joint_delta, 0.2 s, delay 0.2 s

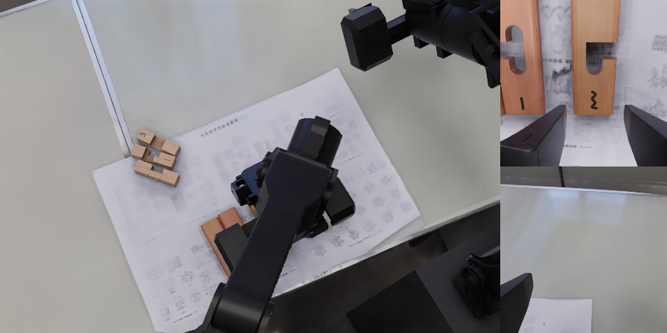R joints 1 70 73 -44 0 1, 353 -227 265, 75 0 -66, 0 -100 0, 86. L joints -50 103 69 -58 0 -51, 197 -7 35, -1 3 -100, 1 -100 -3, 35. Camera 55 122 909, 28 -15 -95, -48 -88 0

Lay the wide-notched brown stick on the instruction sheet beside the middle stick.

L587428583345496585502
